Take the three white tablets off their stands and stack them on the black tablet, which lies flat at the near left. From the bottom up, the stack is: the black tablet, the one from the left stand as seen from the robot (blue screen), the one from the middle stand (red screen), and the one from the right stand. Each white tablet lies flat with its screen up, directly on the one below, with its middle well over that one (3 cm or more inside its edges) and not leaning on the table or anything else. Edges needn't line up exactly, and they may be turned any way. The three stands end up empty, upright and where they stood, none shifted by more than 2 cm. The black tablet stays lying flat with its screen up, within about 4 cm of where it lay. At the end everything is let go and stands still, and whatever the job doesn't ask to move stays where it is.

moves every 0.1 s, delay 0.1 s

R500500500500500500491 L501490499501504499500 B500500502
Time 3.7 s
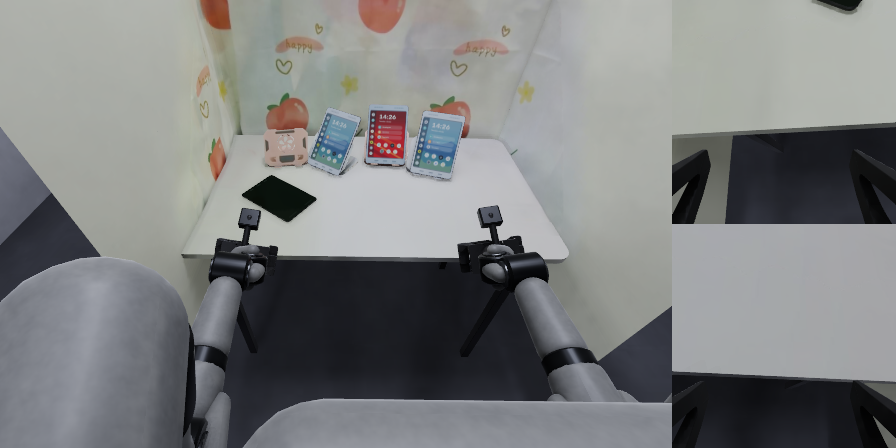C544 R588655385513565575598479501089e576603267 L446658383489568573598519497089e455603266

R501502499500500500491 L504480498502507497500
R501502499500500500478 L504469495502512495488
R501502499499500500483 L505464491502515494488
R501502499500500500475 L501461490503515495486
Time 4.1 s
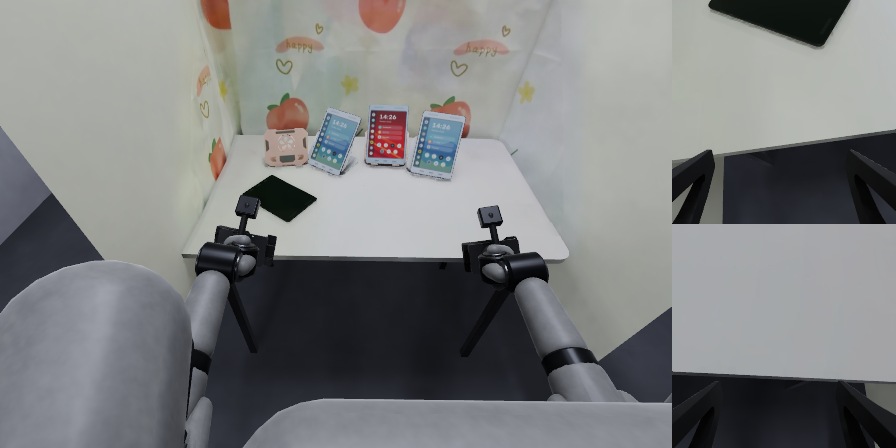C544 R588655385513565575598479501062e576603267 L449643384506564577598513482076e448601263

R501502498500500500484 L503460490503515494493
R501502499500500500493 L505462490502515494488
Re494502500 L504461491502515494492
Re494503500 L505460491503516494488
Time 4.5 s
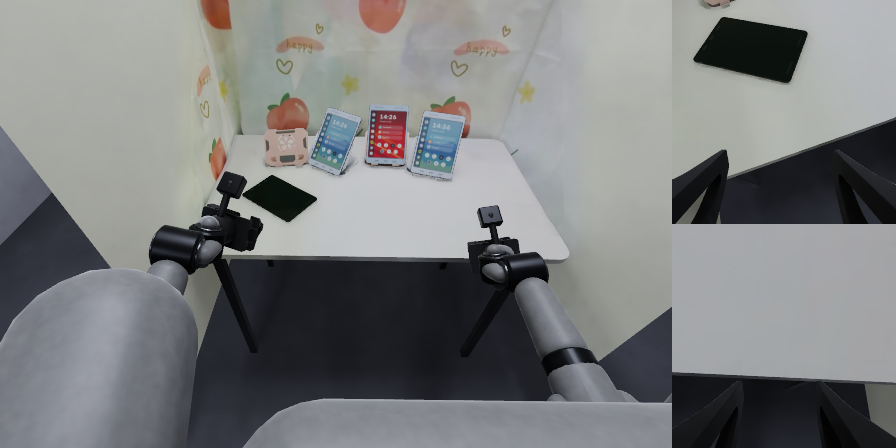C544 R589655385514564575598478501045e576603267 L451625381528557577592506462061e438597258

L505459491503516494493
R499501499 L506466493503514495491
L505471495503511496495
L504479496502508497495
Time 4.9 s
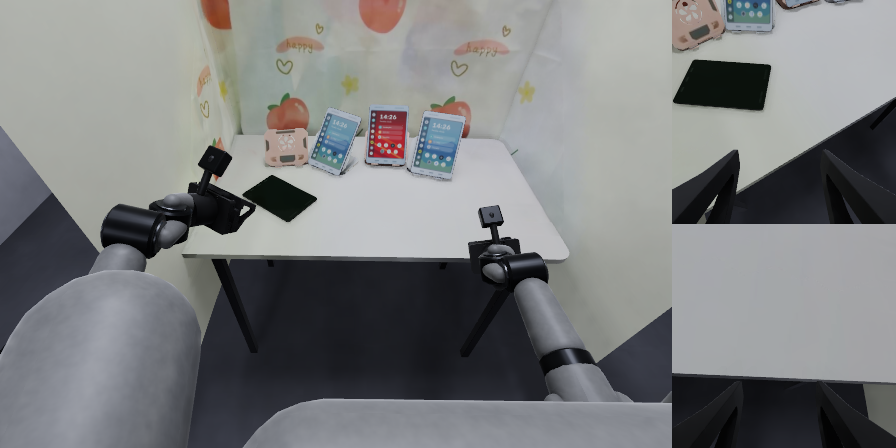C544 R589655385514564575598479500045e575603267 L453610378546552572584501445048e432592257

L503483498502506498500
L503491499501504498500
L501495500
hold
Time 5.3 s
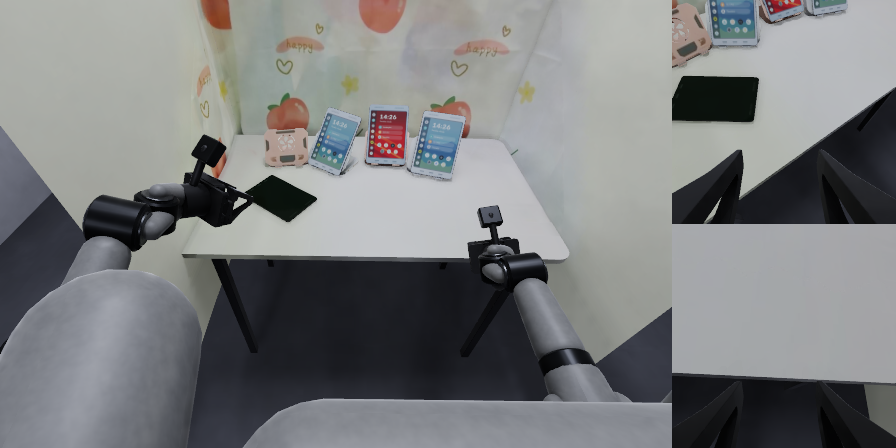C544 R589655385514564575598479501045e575603267 L453606378551550570581500441047e430591257

hold
hold
hold
hold
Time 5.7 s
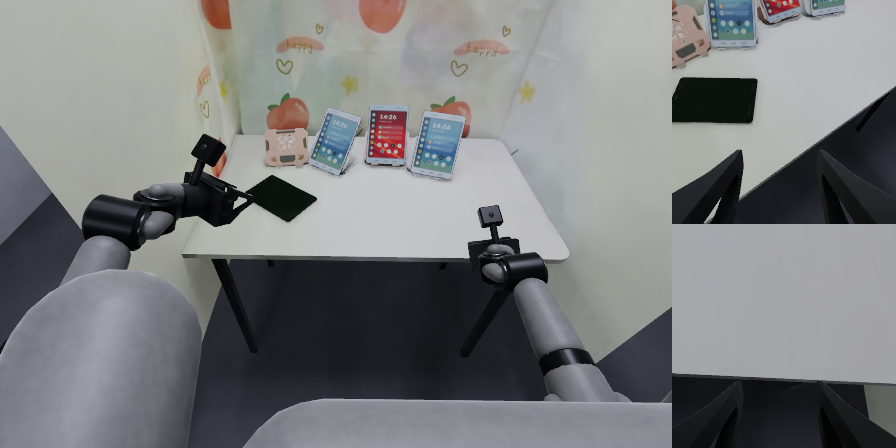C544 R589655385514564576598479501045e576603266 L454606378552549570580500440047e430591257

hold
R495498502501499501500e501500500
R480490506504495503500e505499498
R459480509508490506500e510498496
R438472509510485510500e515496494
R426468501511483514500e519495493
R416466489510481517500e522493491
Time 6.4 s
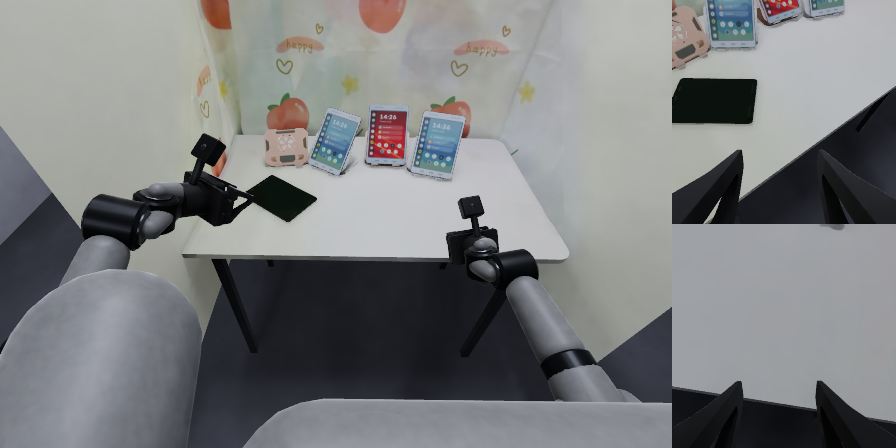C544 R564644388488553584598493519045e580602264 L453606378552549570580500440046e430591257

R409466473508480520500e524491490
R410469457504481523500e526489489
R418473445499482525500e526488489
R431477438494484524500e524487489
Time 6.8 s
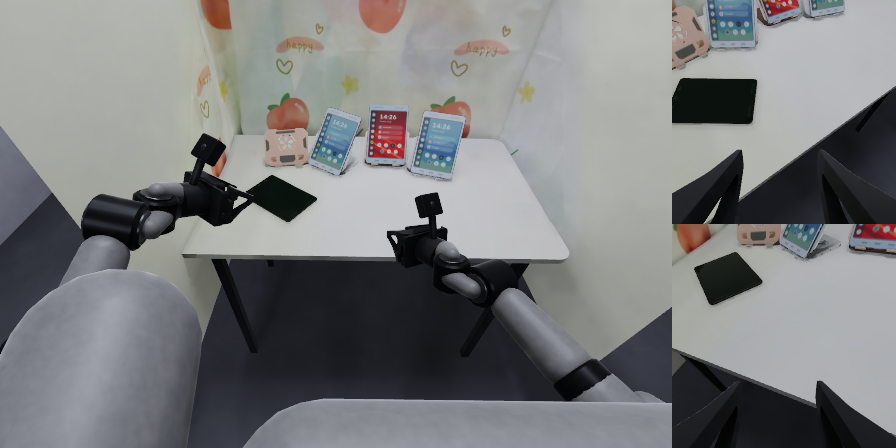C544 R520628369444534576583527549045e590598260 L453606378552549570580500440046e430591257

R444480437491488523500e523487490
R456483440489491521500e520487491
R470488449488494517500e517488492
R482491462490496512500e513490494
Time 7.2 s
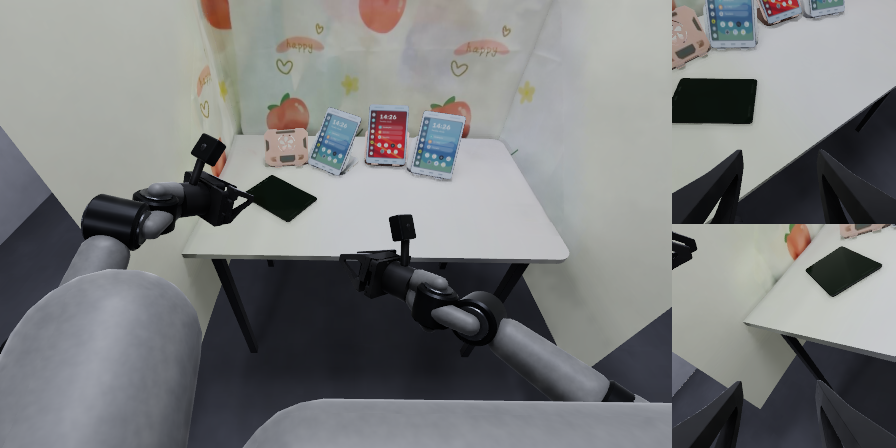C544 R502621347427525563565554554045e596594257 L453606378552549570580500440046e430591257

R492496478493498507500e508494497
R499500491497500502500e504497499
R502502498
R501502499
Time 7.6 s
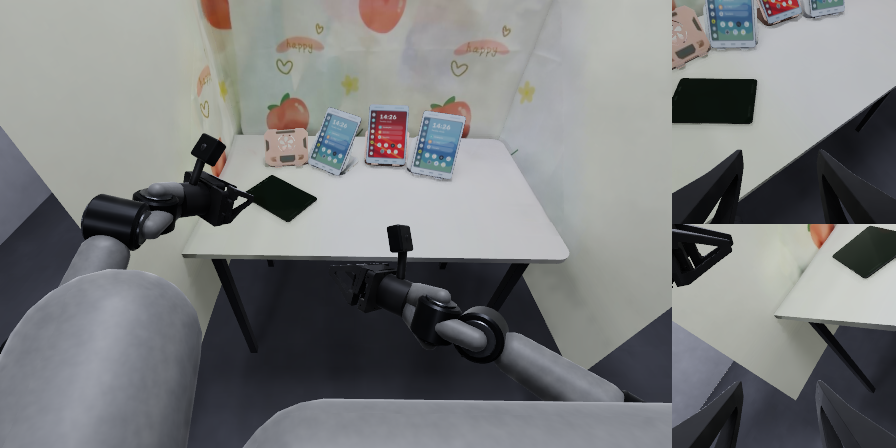C544 R500619342424524561560560552045e599592256 L453606378552549570580500440046e430591257

R501502500
R501502500
R501502499
R501502500
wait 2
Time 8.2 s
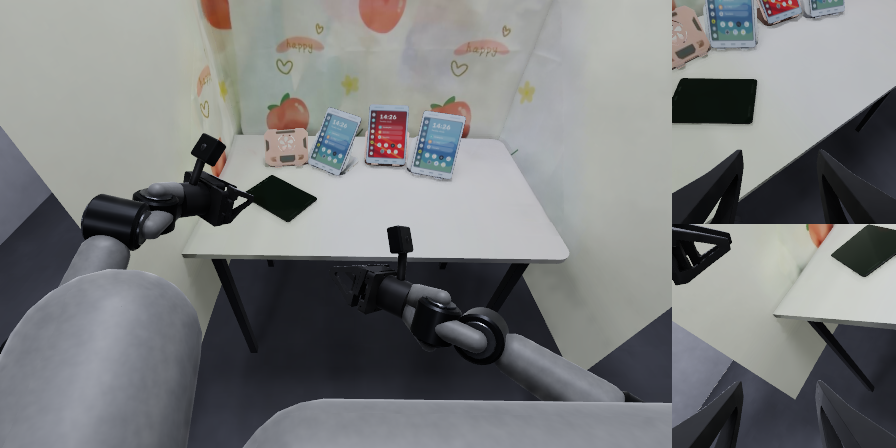C544 R500620342424524561561561551045e599592256 L453606378552549570580500440046e430591257

hold
B505499500
B510498501
B515497501
B518497501
B519496501
B519496501
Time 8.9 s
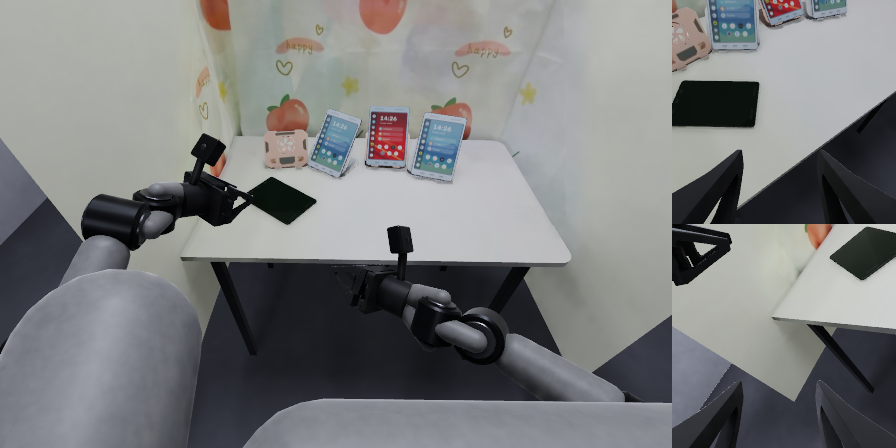C544 R500620342424524561561561551045e599592256 L453606378552549570580500440046e430591257

B518496501
B518496501
B518496502
B518496502
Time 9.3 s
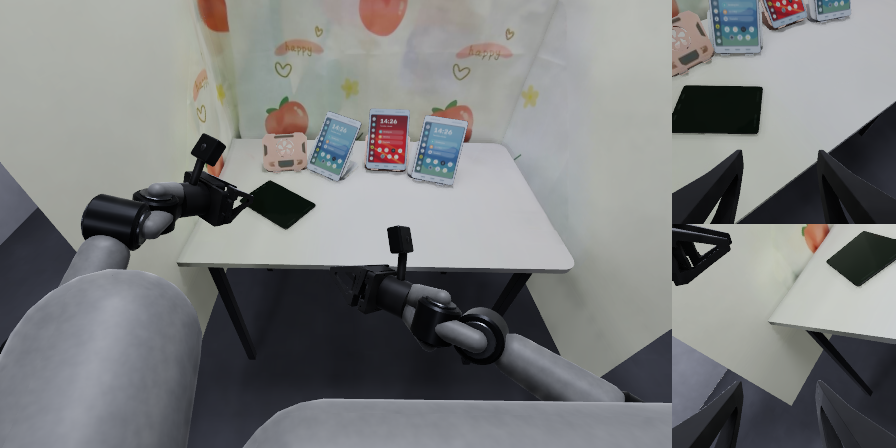C544 R500620342424524561561561551045e599592256 L453606378552549570580500440046e430591257

B519496502
B519496502
B519496501
B519496501
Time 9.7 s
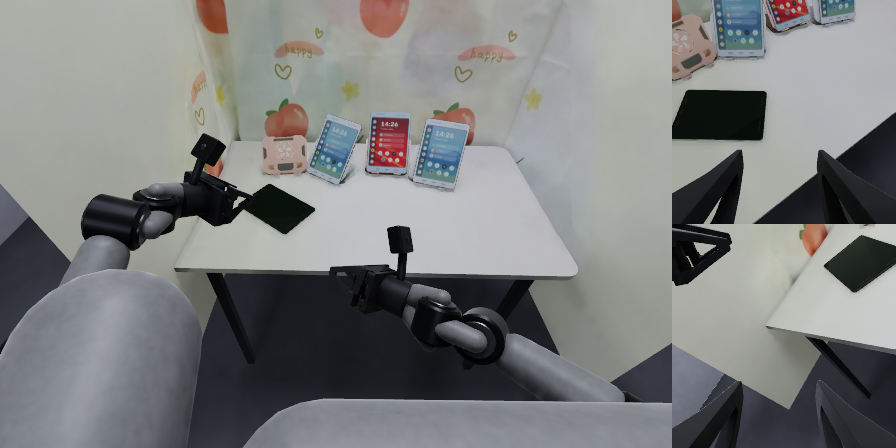C544 R500620342424524561561561551045e599592256 L453606378552549570580500440046e430591257

B518496501
B518496502
B518496502
B518496502
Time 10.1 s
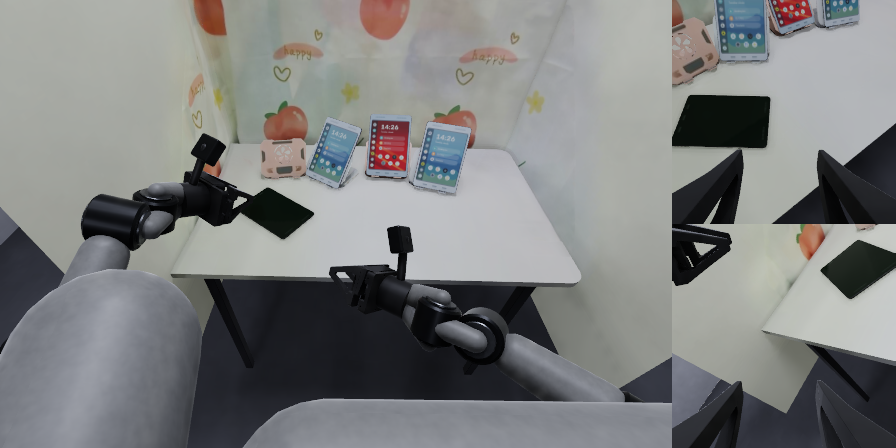C544 R500620342424524561561561551045e599592256 L453606378552549570580500440046e430591257

B519496501
B519496501
B519496502
B519496501
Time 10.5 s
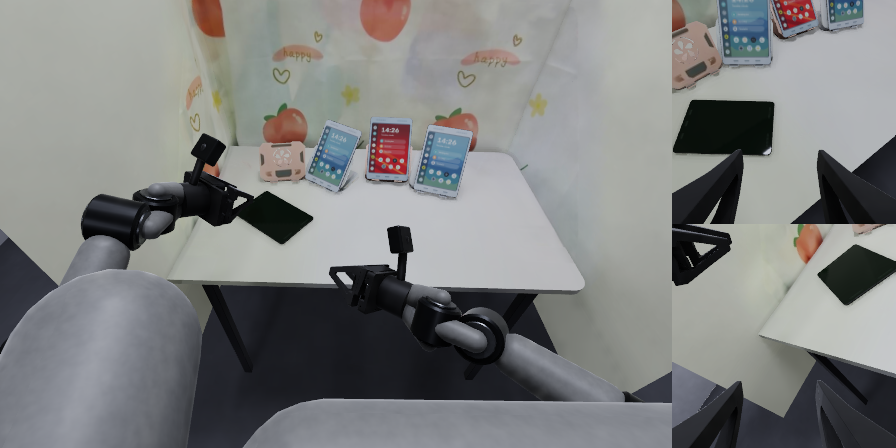C544 R500620342424524561561561551045e599592256 L453606378552549570580500440046e430591257

B518496501
B518496502
B518496502
B518496502
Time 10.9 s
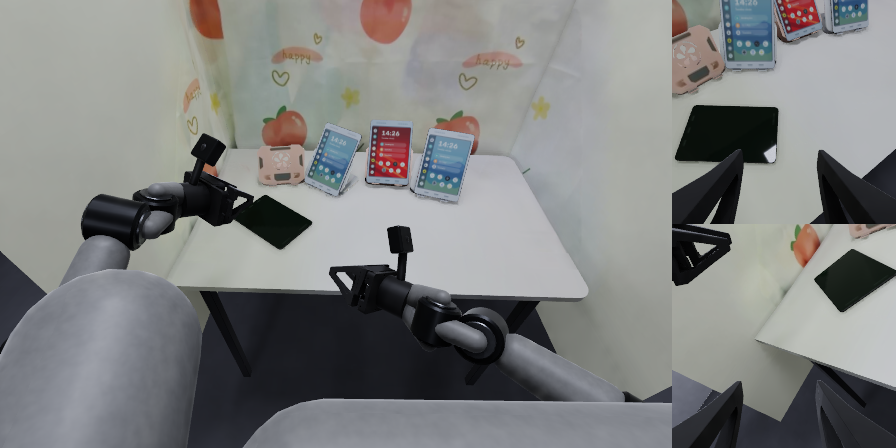C544 R500620342424524561561561551045e599592256 L453606378552549570580500440046e430591257

B519496501
B519496501
B519496501
B519496502
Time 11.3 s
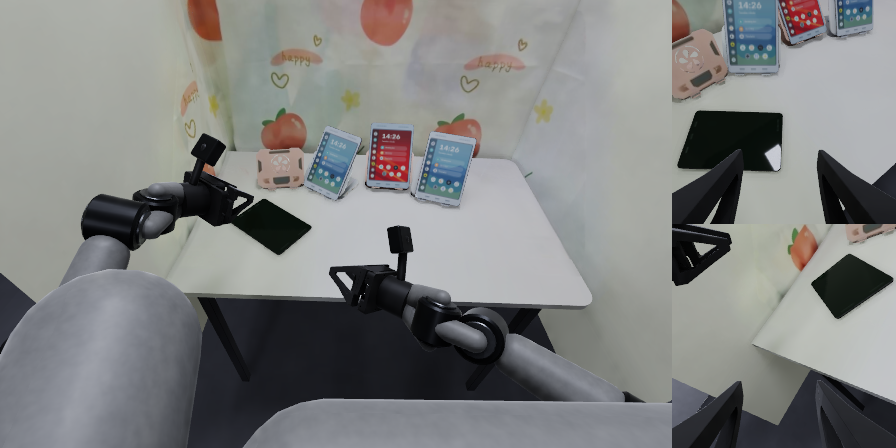C544 R500620342424524561561561551045e599592256 L453606378552549570580500440046e430591257

B518496502
B518496502
B518496501
B519496501
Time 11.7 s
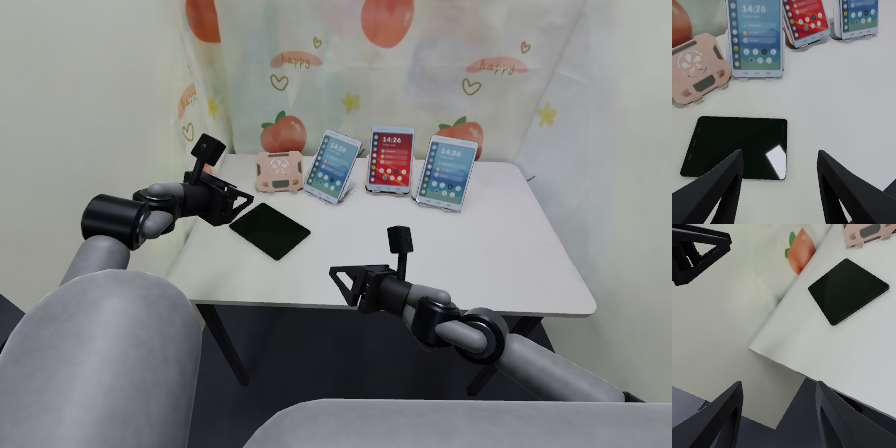C544 R500620342424524561561561551045e599592256 L453606378552549570580500440046e430591257

B519496502
B519496502
B519496501
B518496501
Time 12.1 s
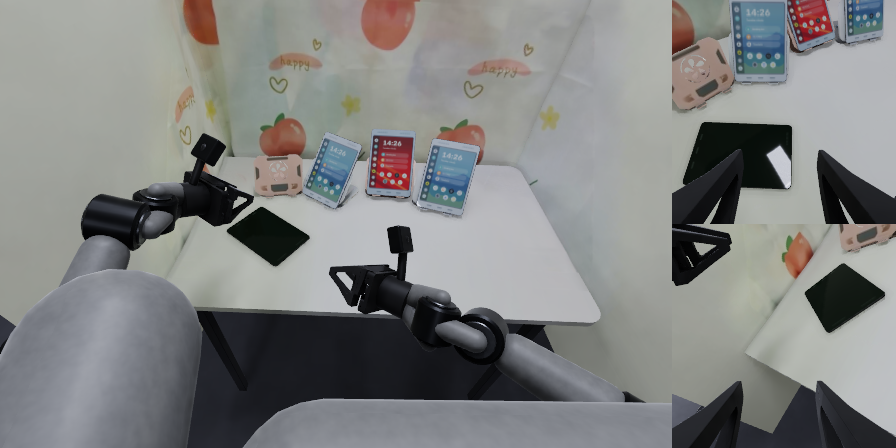C544 R500620342424524561561561551045e599592256 L453606378552549570580500440046e430591257

B518496501
B518496502
B518496502
B519495502
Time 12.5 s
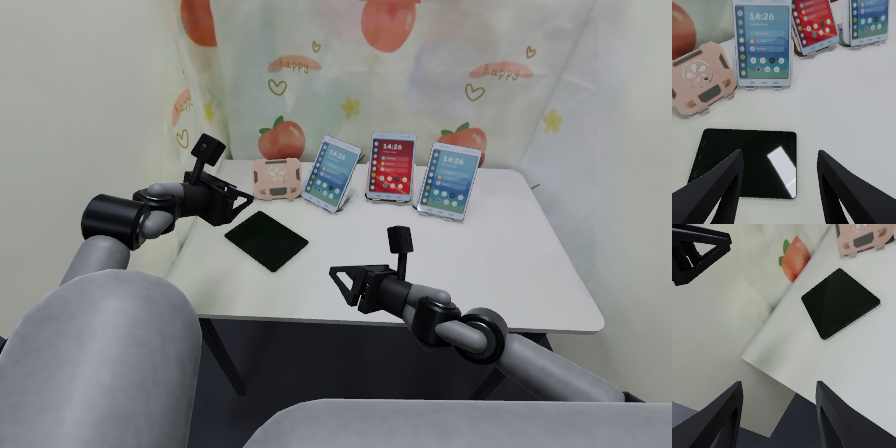C544 R500620342424524561561561551045e599592256 L453606378552549570580500440046e430591257

B519495501
B519495501
B519496501
B518496502
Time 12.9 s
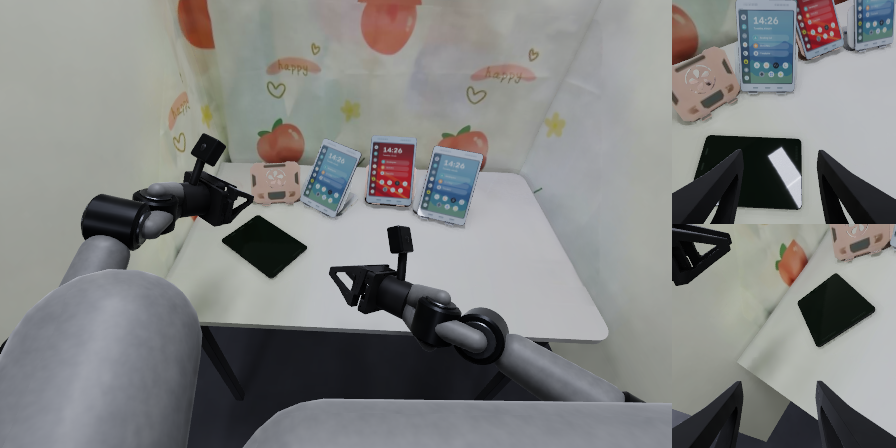C544 R500620342424524561561561551045e599592256 L453606378552549570580500440046e430591257

B518496502
B518496502
B518496501
B519496501
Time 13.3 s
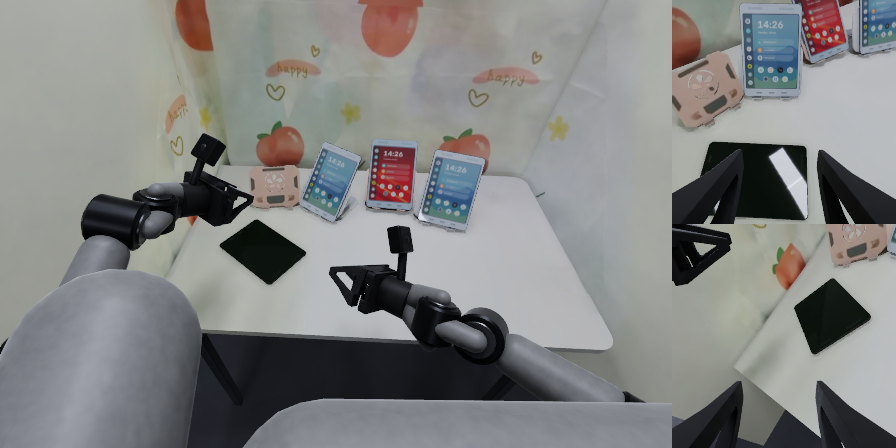C544 R500620342424524561561561551045e599592256 L453606378552549570580500440046e430591257

B519496501
B519496502
B519496502
B518496502
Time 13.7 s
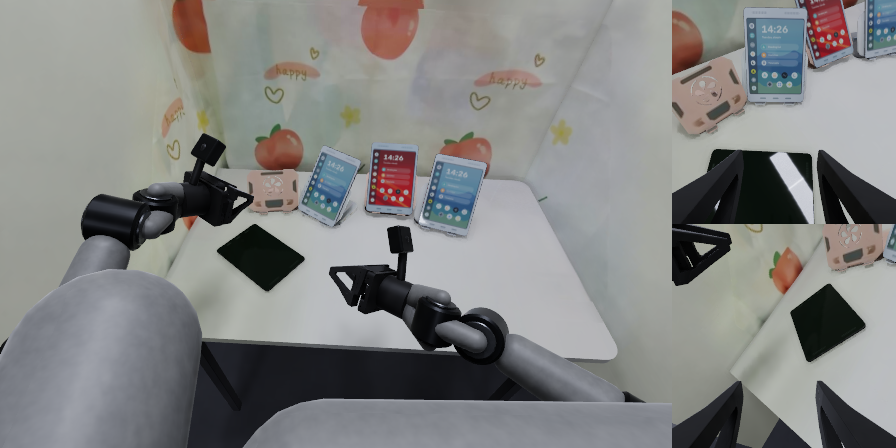C544 R500620342424524561561561551045e599592256 L453606378552549570580500440046e430591257

B518496501
B518496501
B518496502
B519496502
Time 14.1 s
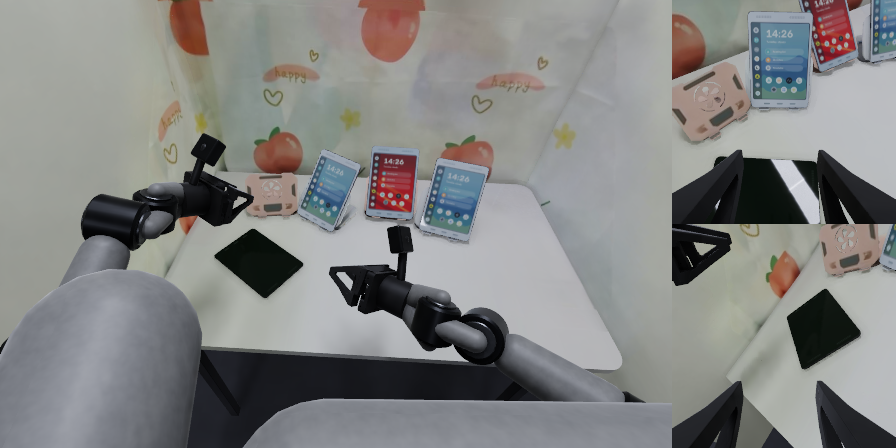C544 R500620342424524561561561551045e599592256 L453606378552549570580500440046e430591257

B519496501
B519496501
B519496501
B518496502
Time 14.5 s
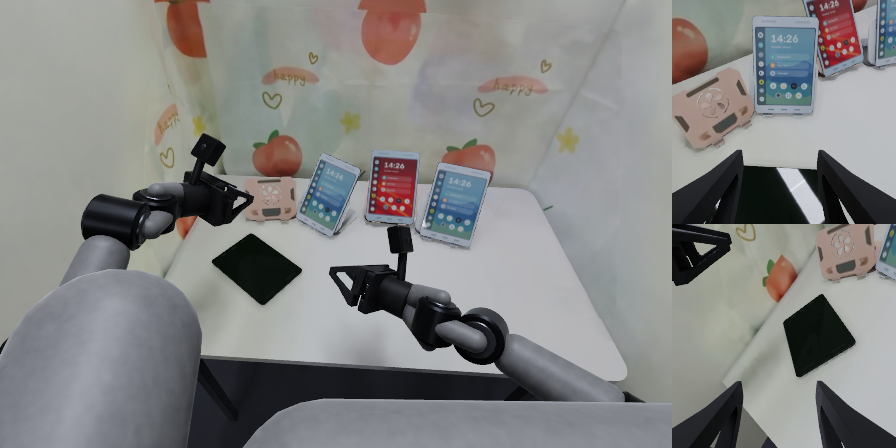C544 R500620342424524561561561551045e599592256 L453606378552549570580500440046e430591257

B518496502
B518496502
B518496501
B519496501
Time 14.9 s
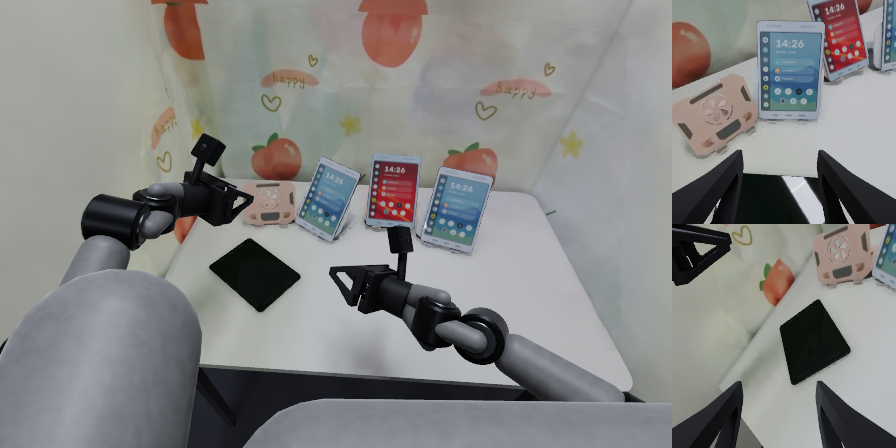C544 R500620342424524561561561551045e599592256 L453606378552549570580500440046e430591257

B519496502
B519496502
B519496502
B518496501
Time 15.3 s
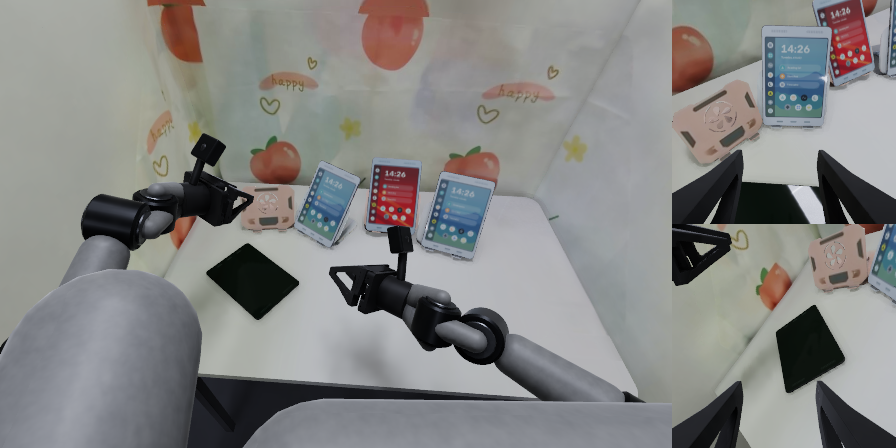C544 R500620342424524561561561551045e599592256 L453606378552549570580500440046e430591257

B518496501
B518496501
B518496502
B519496502
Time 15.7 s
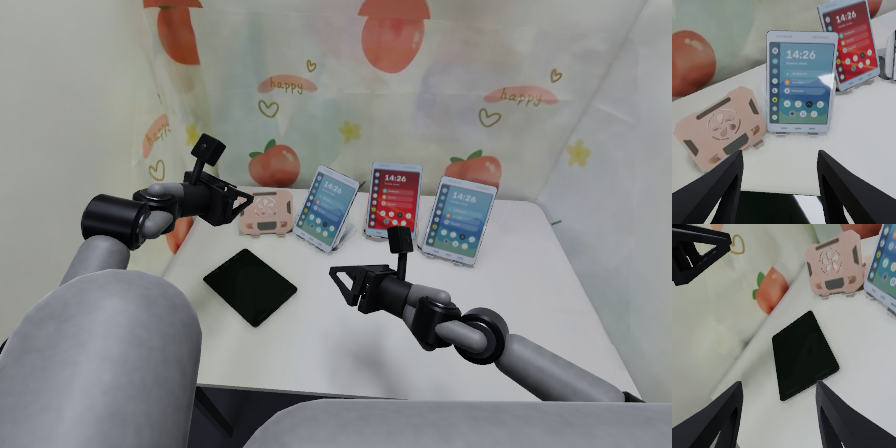C544 R500620342424524561561561551045e599592256 L453606378552549570580500440046e430591257

B519496502
B519496501
B518496501
B518496501
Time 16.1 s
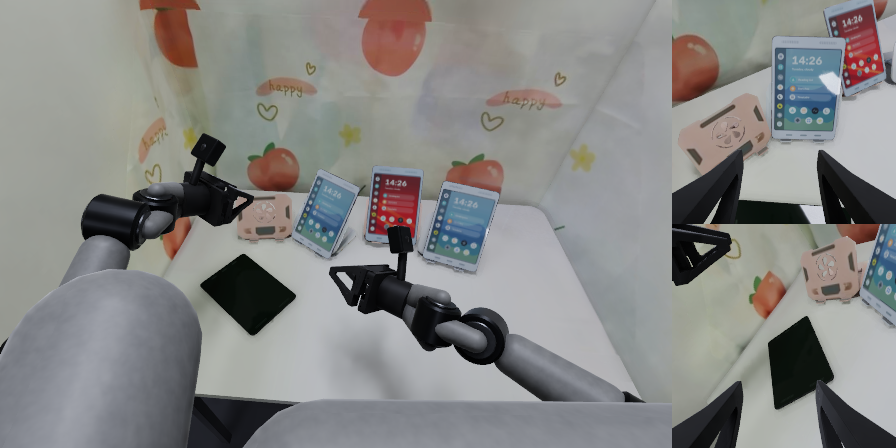C544 R500620342424524561561561551045e599592256 L453606378552549570580500440046e430591257

B518496501
B518496502
B519495502
B519495502
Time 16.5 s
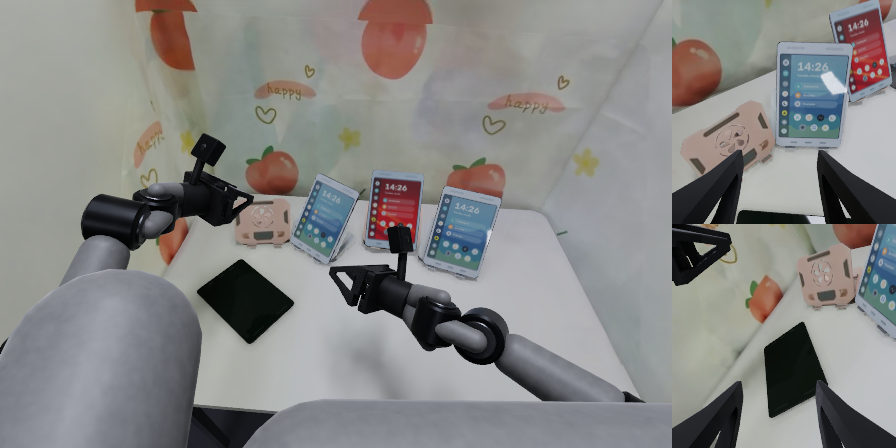C544 R500620342424524561561561551045e599592256 L453606378552549570580500440046e430591257

B519496501
B519496501
B518496502
B518496502
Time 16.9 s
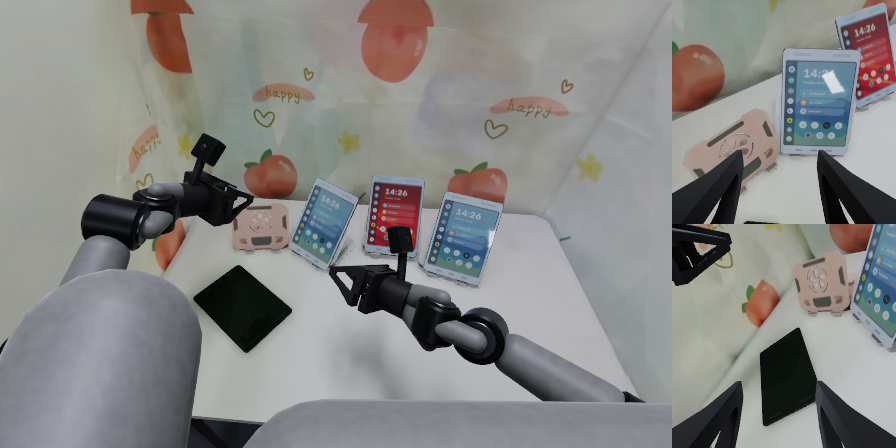C544 R500620342424524561561561551045e599592256 L453606378552549570580500440046e430591257

B518496502
B518496501
B519496501
B519496501
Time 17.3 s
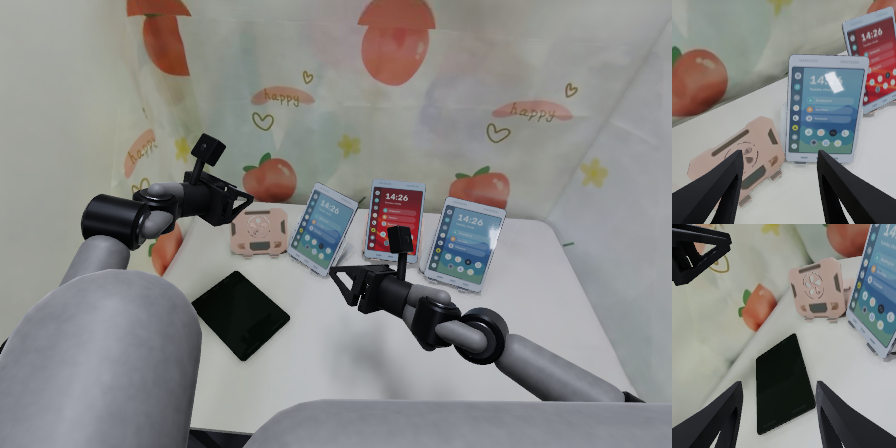C544 R500620342424524561561561551045e599592256 L453606378552549570580500440046e430591257

B519496502
B519496502
B518496502
B518496501
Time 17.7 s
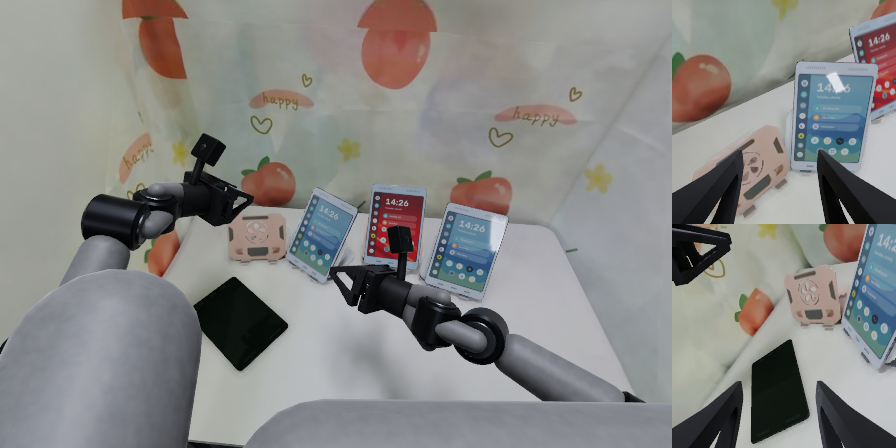C544 R500620342424524561561561551045e599592256 L453606378552549570580500440046e430591257

B518496501
B518496501
B519496502
B519496502
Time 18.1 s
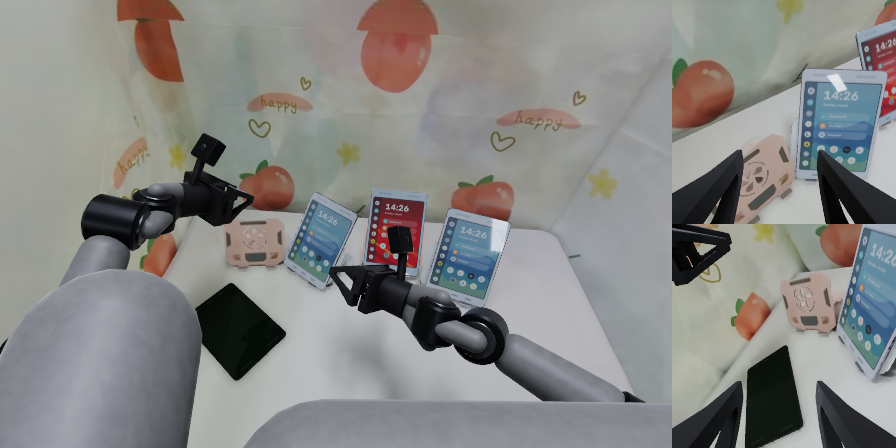C544 R500620342424524561561561551045e599592256 L453606378552549570580500440046e430591257

B519496501
B518496501
B518495501
B518495502
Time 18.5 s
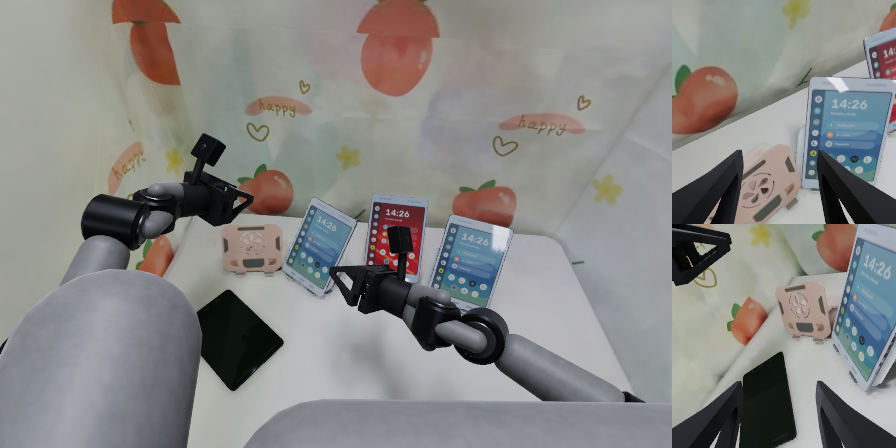C544 R500620342424524561561561551045e599592256 L453606378552549570580500440046e430591257

B518496502
B519496502
B519496501
B519496501
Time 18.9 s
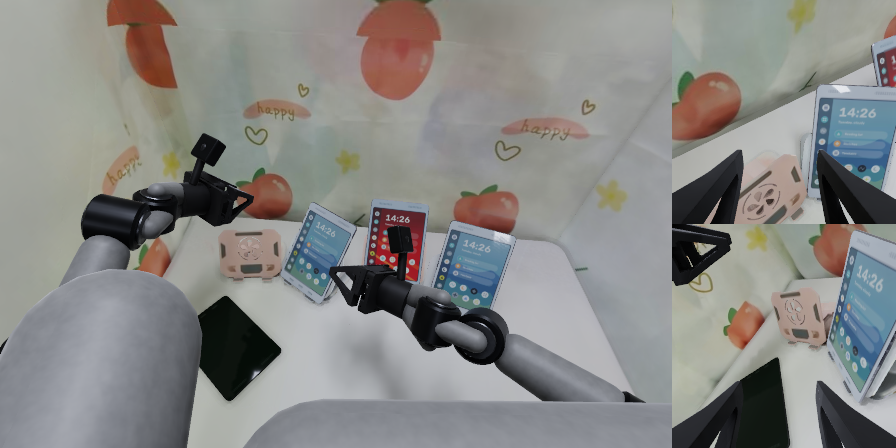C544 R500620342424524561561561551045e599592256 L453606378552549570580500440046e430591257

B519496501
B518496502
B518496502
B518496502
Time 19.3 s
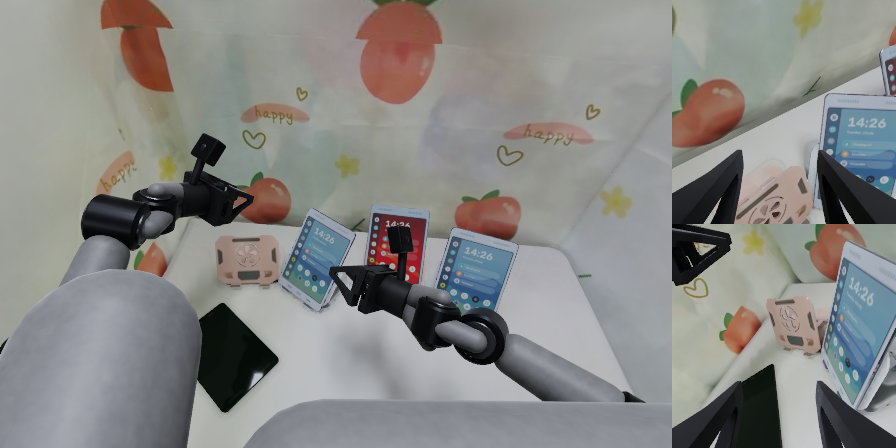C544 R500620342424524561561561551045e599592256 L453606378552549570580500440046e430591257

B518496502
B519496501
B519496501
B519496501
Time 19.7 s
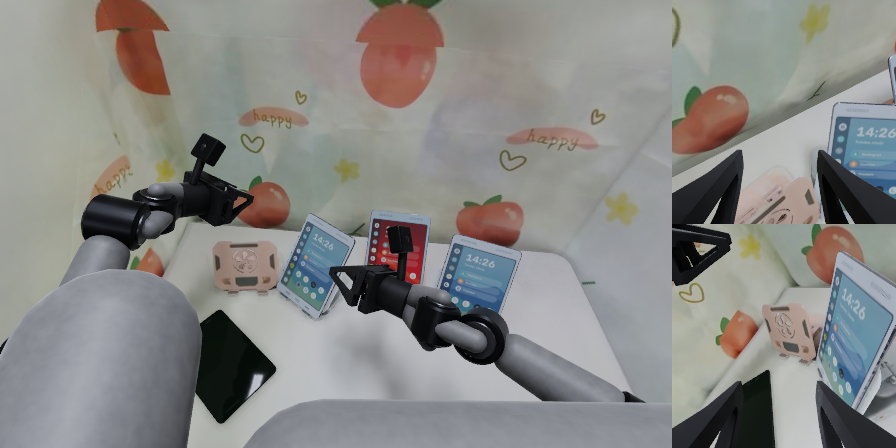C544 R500620342424524561561561551045e599592256 L453606378552549570580500440046e430591257

B519496501
B518496502
B518496502
B518496502
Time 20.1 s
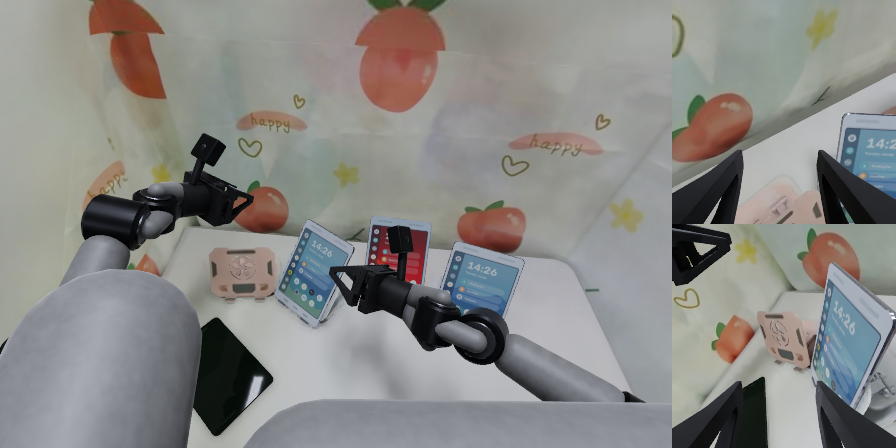C544 R500620342424524561561561551045e599592255 L453606378552549570580500440046e430591257

B513496501
B509497500
hold
hold
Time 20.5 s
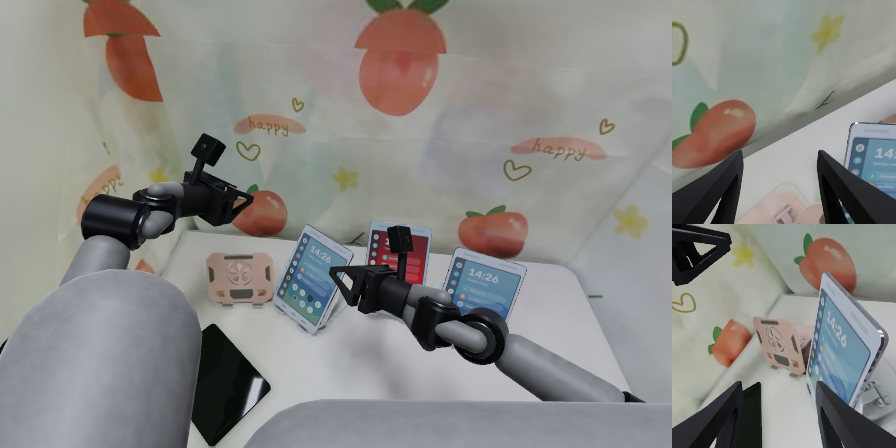C544 R500620342424524561561561551045e599592256 L453606378552549570580500440046e430591257

hold
hold
R502503504497497498500
R505505508495494495500
R511507515494491490500
